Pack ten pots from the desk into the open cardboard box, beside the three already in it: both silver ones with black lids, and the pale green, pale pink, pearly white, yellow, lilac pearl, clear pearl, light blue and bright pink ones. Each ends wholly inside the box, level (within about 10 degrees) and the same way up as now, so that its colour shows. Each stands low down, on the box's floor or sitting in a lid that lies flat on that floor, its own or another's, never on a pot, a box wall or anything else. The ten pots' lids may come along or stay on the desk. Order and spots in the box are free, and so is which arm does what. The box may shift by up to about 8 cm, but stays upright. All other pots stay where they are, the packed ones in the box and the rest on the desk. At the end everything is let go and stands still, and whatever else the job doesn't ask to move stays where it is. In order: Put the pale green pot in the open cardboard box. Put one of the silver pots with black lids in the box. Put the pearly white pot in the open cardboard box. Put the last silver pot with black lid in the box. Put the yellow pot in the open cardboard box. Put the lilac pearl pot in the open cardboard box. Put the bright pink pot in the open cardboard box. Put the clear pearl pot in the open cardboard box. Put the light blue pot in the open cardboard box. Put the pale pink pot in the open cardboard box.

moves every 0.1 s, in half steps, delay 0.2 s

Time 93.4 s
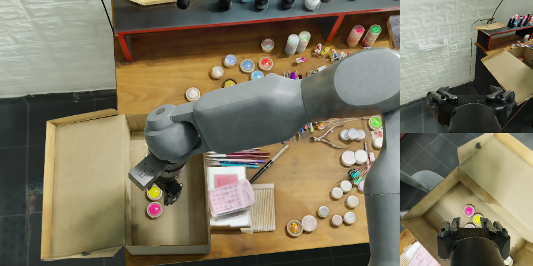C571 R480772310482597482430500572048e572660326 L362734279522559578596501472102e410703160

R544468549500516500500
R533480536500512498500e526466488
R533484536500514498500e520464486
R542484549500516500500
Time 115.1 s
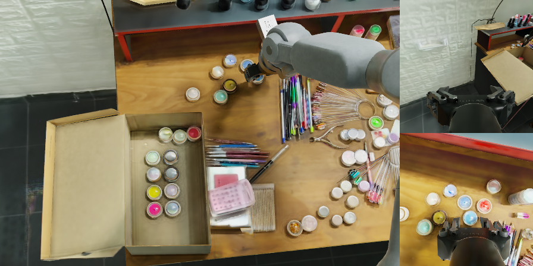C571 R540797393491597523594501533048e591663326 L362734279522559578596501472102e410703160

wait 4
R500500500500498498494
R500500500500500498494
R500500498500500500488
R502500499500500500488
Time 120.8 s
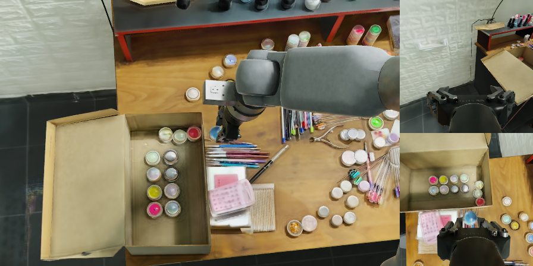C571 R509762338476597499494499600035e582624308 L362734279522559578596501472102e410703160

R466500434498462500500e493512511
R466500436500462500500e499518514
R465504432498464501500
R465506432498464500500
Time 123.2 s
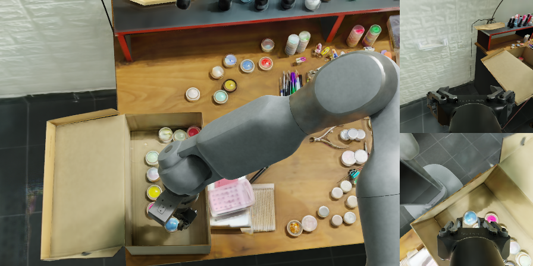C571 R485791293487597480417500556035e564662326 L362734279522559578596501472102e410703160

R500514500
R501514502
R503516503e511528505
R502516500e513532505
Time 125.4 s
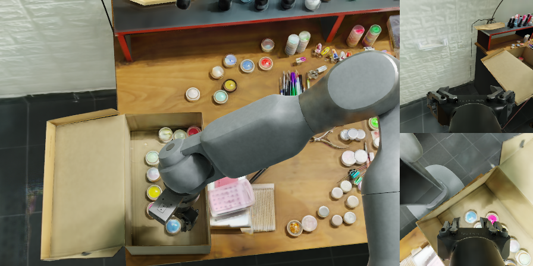C571 R486779294487597479418501557048e573662326 L362734279522559578596501472102e410703160

R516430572499514504500
R517456568499514504500
R523468561498512501500
R515478542500508502500
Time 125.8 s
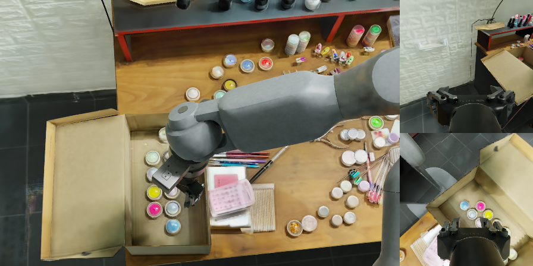C571 R489767306484597480423501564048e581655325 L362734279522559578596501472102e410703160

R516484545500508502500
R526488553498510501500e529486490
R533486569500514502500e535484490
R522488548500510502500
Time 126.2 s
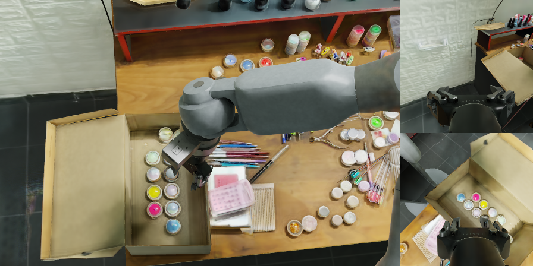C571 R494764316481596480428501569048e588653323 L362734279522559578596501472102e410703160

R520492544500510502500
R529494552498512501500
R536494566498516501500
R522494546500510502500
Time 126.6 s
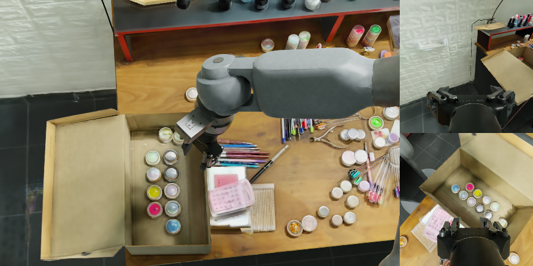C571 R499762326479596481434501575048e593652322 L362734279522559578596501472102e410703160

R520496544500510502500
R528498554499512504500
R535500570499516504500
R524502545498510501500
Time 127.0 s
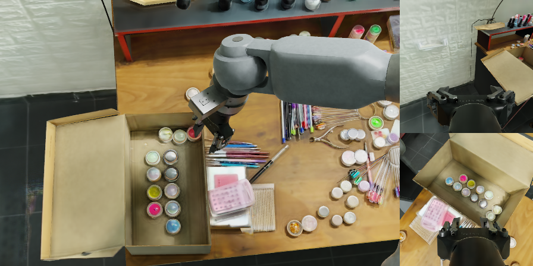C571 R505761337476595482441500581048e598653321 L362734279522559578596501472102e410703160

R518504545498510501500
R519504558500512502500
R524506571500516502500
R514504546500510502500
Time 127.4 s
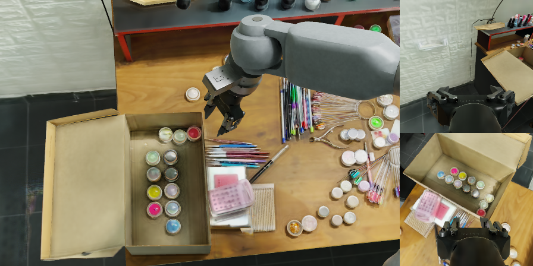C571 R510762350473595484449500586048e601655321 L362734279522559578596501472102e410703160

R503508548497510503500
R494510558497512503500
R493514574500514502500
R493508548500508502500
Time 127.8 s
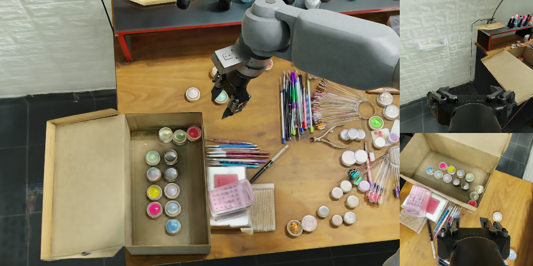C571 R512764359471595485456501590048e600658322 L362734279522559578596501472102e410703160

R478514540499508504500
R464522547499510504500
R457528553500512502500
R471516536500508502500
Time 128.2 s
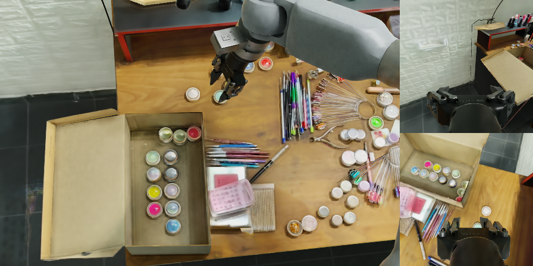C571 R507768371469594488464500593048e594663325 L362734279522559578596501472102e410703160

R471528526500508502500
R466544529500510502500
R461554526498510501500
R473536518500508502500
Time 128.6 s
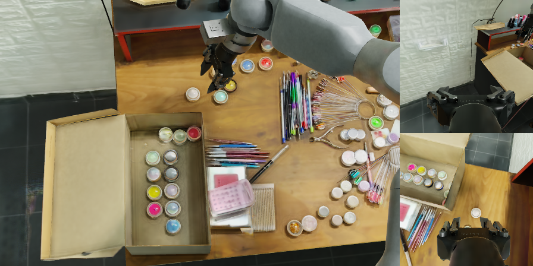C571 R502774377467594489469500595048e587669327 L362734279522559578596501472102e410703160

R485532513500506502500e489534504
R490532506
R492536500500504502500
R493528503
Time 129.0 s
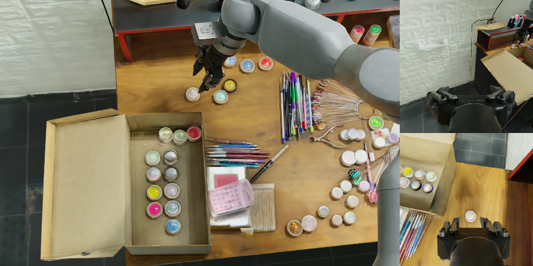C571 R499782380466593490474501596048e582676328 L362734279522559578596501472102e410703160

R494520501
R494516501
R494514501500500500500
R496512501
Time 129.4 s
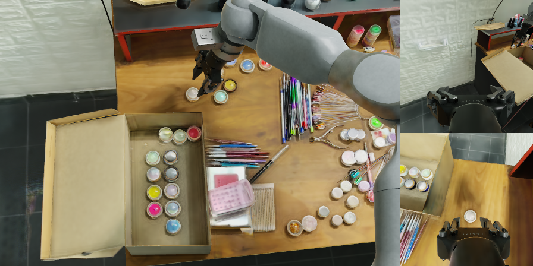C571 R498787380465593491475500597048e581680329 L362734279522559578596501472102e410703160

R496512501
R496512501500500502500
R496512499
R496508499
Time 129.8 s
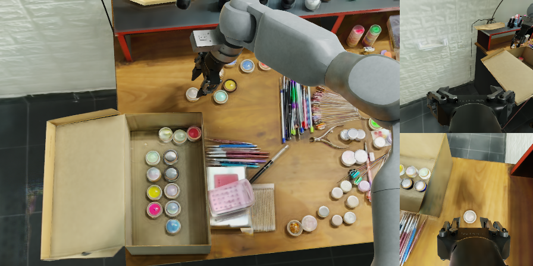C571 R498789380465593491476500597048e580681329 L362734279522559578596501472102e410703160

R494502499
R494498499
R494498499
R494498499
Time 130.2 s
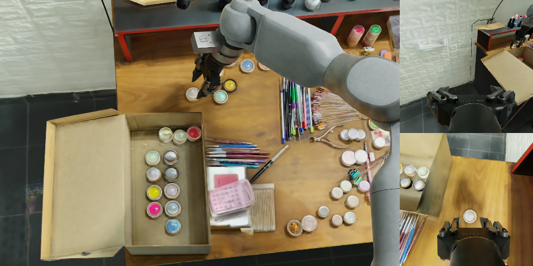C571 R498791380465593491476500597048e580682329 L362734279522559578596501472102e410703160

R496498499
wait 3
R496510499
R494518499
R495522497
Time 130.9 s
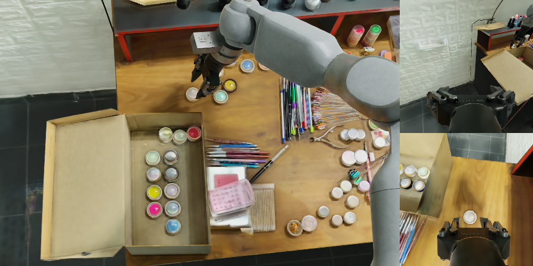C571 R497791380465593491476500597048e579683329 L362734279522559578596501472102e410703160

R498520500
R500516500
R502516500
R504514499
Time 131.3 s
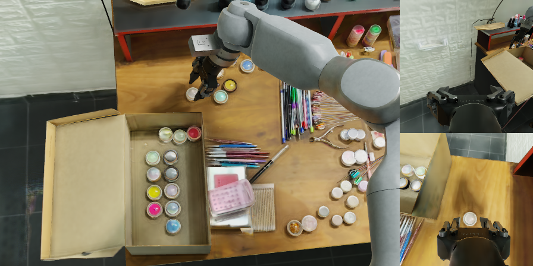C571 R496794380464593491476500597048e578685328 L362734279522559578596501472102e410703160

R504516499
R504516501
R504512501e492496500
R504506499e494492501
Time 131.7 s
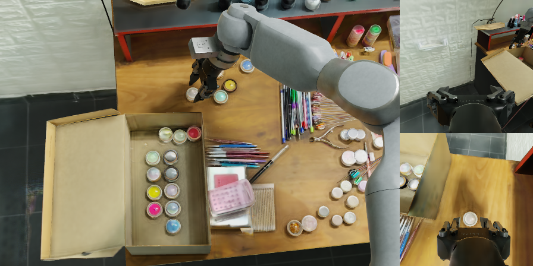C571 R496797380464593491476500597048e578686328 L362734279522559578596501472102e410703160

R505500503
R501498502
hold
hold
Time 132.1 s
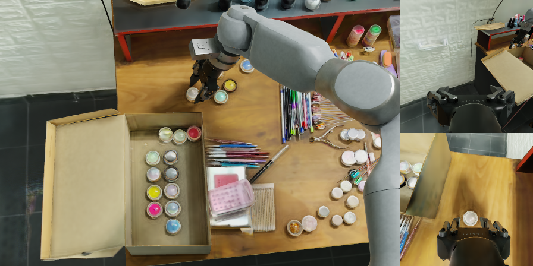C571 R496797380464593491476500597048e577686328 L362734279522559578596501472102e410703160

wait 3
R500500500500502500494
R500500500500502500494
R502500500500500498488
R504500501500502498488
R502502500500502500488
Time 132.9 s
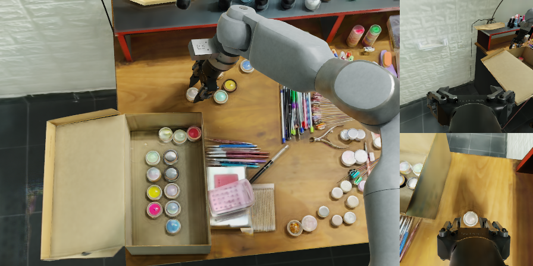C571 R496797380464593491476500597041e577686328 L362734279522559578596501472102e410703160

R500502500500500500488
R500502500500500500488
R500502498500500500494
R499502498500500500494
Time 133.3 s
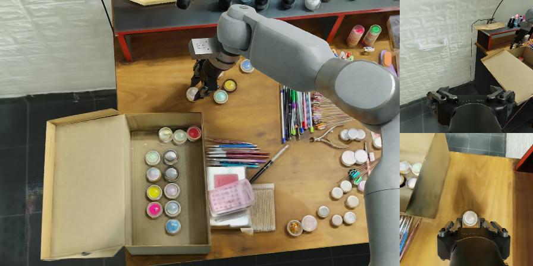C571 R496797380465593491477500597035e577685329 L362734279522559578596501472102e410703160

R499476498500500500494
R500450498500500500504
R504412499
R509390498
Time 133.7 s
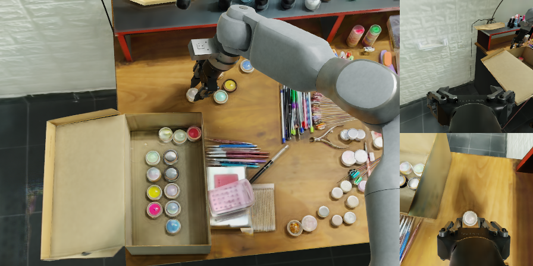C571 R496794379465593491476501597035e579682328 L362734279522559578596501472102e410703160

R521386482
R530392468
R520438476
R504478491
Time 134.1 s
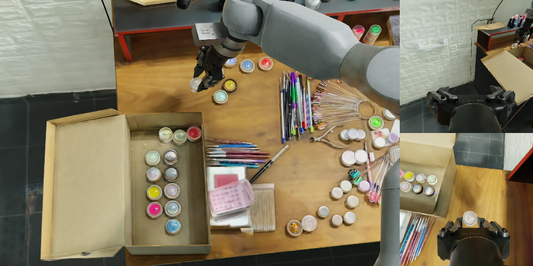C571 R501771376465593492477500597035e587670327 L362734279522559578596501472102e410703160

R499500496
hold
hold
R518476475500498500500
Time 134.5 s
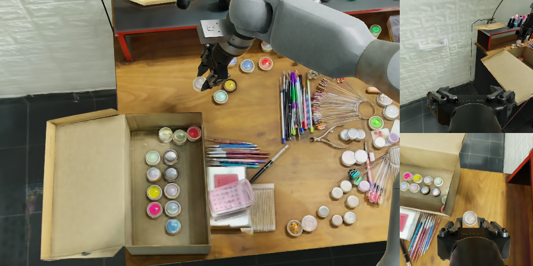C571 R502769374465593491476500597035e593664325 L362734279522559578596501472102e410703160

R536454453
R534452442500494500500
R522466433500490500500
R517476430500488500500
R513482454500492500500
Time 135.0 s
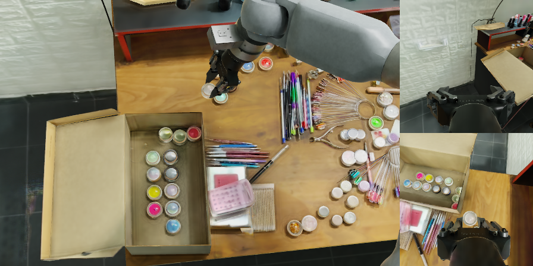C571 R507762364465593489473501596035e600660323 L362734279522559578596501472102e410703160

R498488454500490500500
R487490441502488499500e500470492
R482488430502486499500e498466491
R489492450500490498500
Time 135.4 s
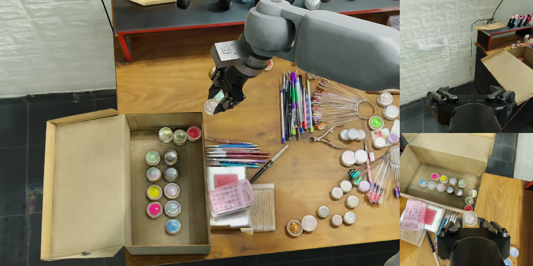C571 R507760353466593487466500594035e604656321 L362734279522559578596501472102e410703160

R482498453500490500500
R470498446500488500500
R460496433500484500500
R472496454502488500500e475476500
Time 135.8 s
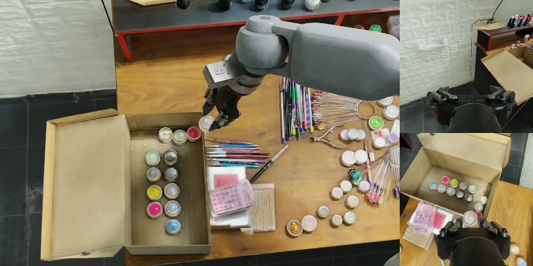C571 R503759342467593484459501591035e602653320 L362734279522559578596501472102e410703160

R471500456502488500500e469474499
R464504451502486500500
R457506437500482500500
R470504454500488502500
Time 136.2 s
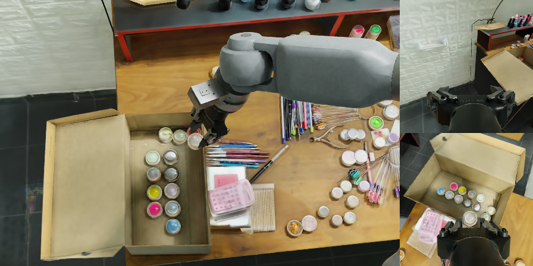C571 R496760330469593482449500586035e596650321 L362734279522559578596501472102e410703160

R469508456500488502500
R463514448500486500500e457494506
R455516436500484500500e447496508
R472512454500488500500
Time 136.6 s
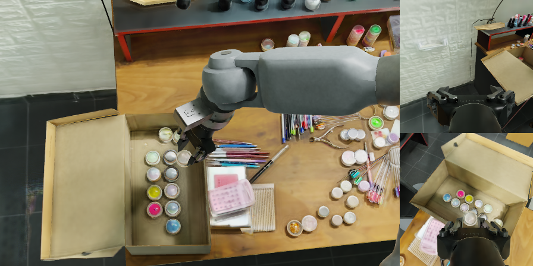C571 R490761322470593479443500582035e591650322 L362734279522559578596501472102e410703160

R473514457500488500500
R467522449500488502500
R463528438500486502500
R475520457500490500500
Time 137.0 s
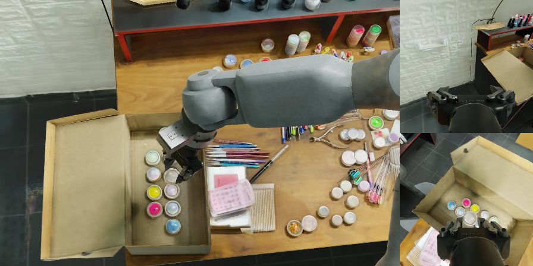C571 R483765312472593477436500577035e583651323 L362734279522559578596501472102e410703160

R479524458500490500500
R476534455502490500500
R475544441500488500500
R483530459500490500500
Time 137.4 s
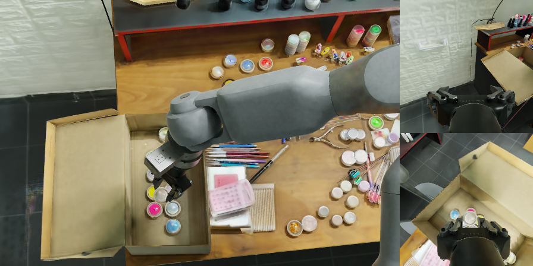C571 R478771303474593475431500572035e576654325 L362734279522559578596501472102e410703160

R489538469500494500500e481542510
R488554471500496500500e481556512
R489560460498494500500
R491542475
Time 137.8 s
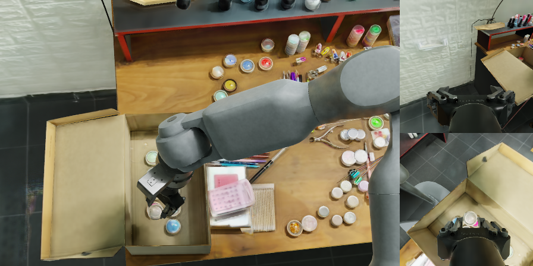C571 R475781294475593473427500568035e569662326 L362734279522559578596501472102e410703160

R496538491
R498540500
R498538500e501542506
R496530499e503538505
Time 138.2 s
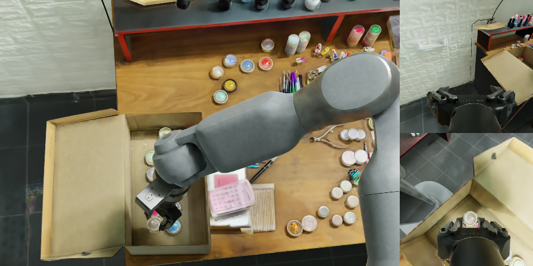C571 R475789292476593473426500567035e567669327 L362734279522559578596501472102e410703160

R498522500
R500518502
R500516502
R498514500
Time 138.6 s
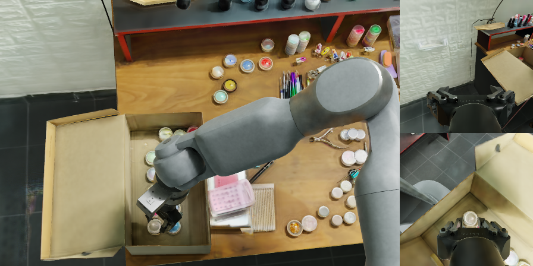C571 R475793291476593473426500567035e566674328 L362734279522559578596501472102e410703160

R498512501
R498512500
R496512499
R496508499
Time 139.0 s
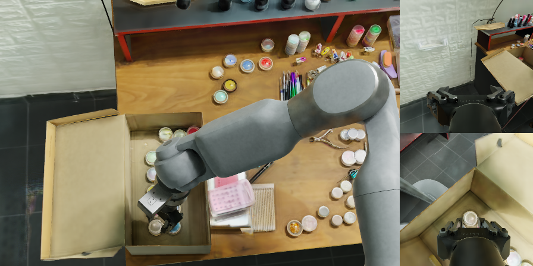C571 R475796291476593473426501568035e566675328 L362734279522559578596501472102e410703160

R498502500
R498500501
hold
hold
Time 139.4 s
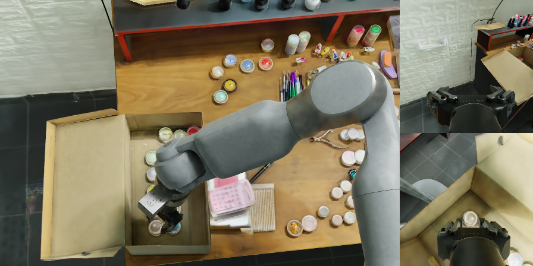C571 R475796291476593473426501568035e565676328 L362734279522559578596501472102e410703160

R498498501500500500515
R498496501500500500515
R498472500500500500511
R500446500
R504422507
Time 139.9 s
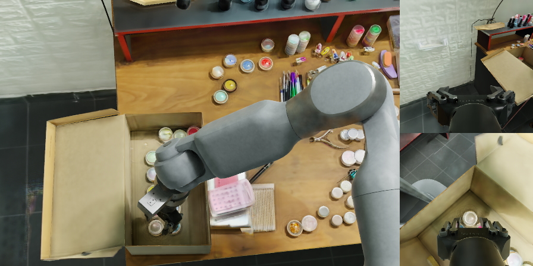C571 R474795291476593473426501567048e566674328 L362734279522559578596501472102e410703160

R509412512
R526410531505512497500
R540412547507522496500
R553416556508522494500
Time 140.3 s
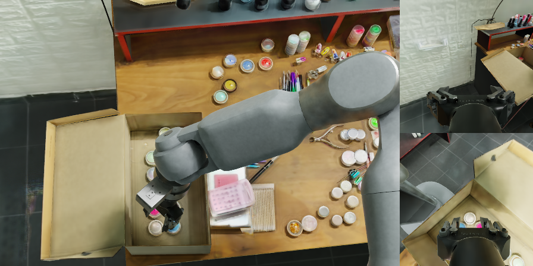C571 R477779294476594474428501570048e572664327 L362734279522559578596501472102e410703160

R556422558508518494500
R559426563505518495500
R561430564505518495500e551408459
R563430566506520493500e541400450
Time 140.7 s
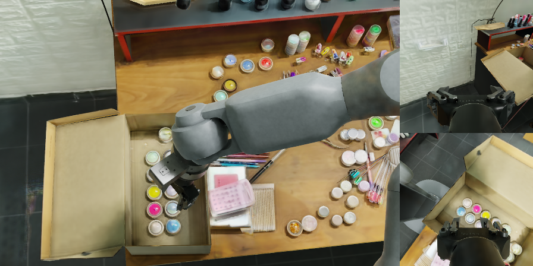C571 R488763305477595481439501579048e585651323 L362734279522559578596501472102e410703160

R564430570508518494500
R539458542503512497500
R513486515e505480487
Re493488494
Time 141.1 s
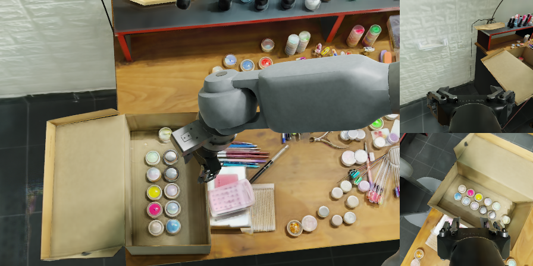C571 R498751317478597487448500586048e593638316 L362734279522559578596501472102e410703160

hold
hold
hold
hold
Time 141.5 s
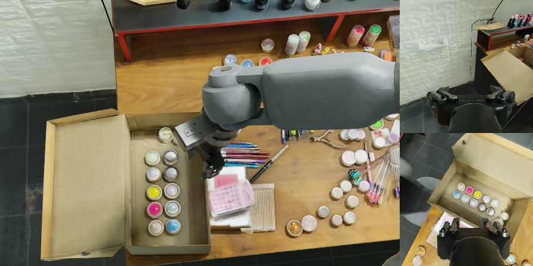C571 R499751317479597487449501586048e593636315 L362734279522559578596501472102e410703160

hold
hold
hold
hold
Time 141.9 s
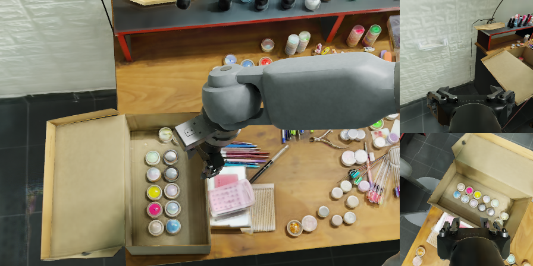C571 R499751317479597487449501586048e593636315 L362734279522559578596501472102e410703160

hold
hold
hold
hold
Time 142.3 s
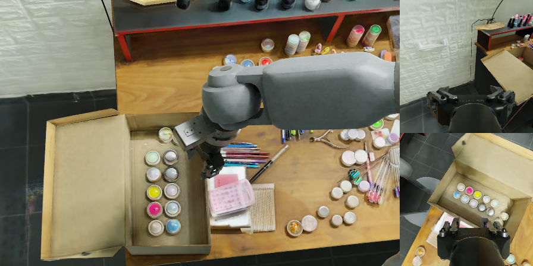C571 R499751317479597487449501586048e593636315 L362734279522559578596501472102e410703160

hold
hold
hold
hold
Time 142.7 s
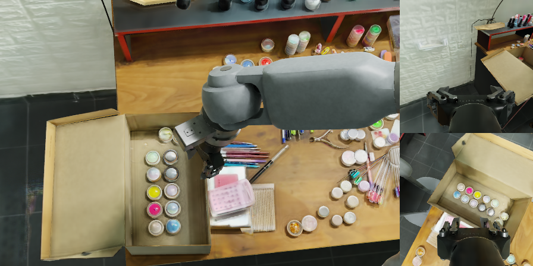C571 R499751317479597487449501586048e593636315 L362734279522559578596501472102e410703160

done
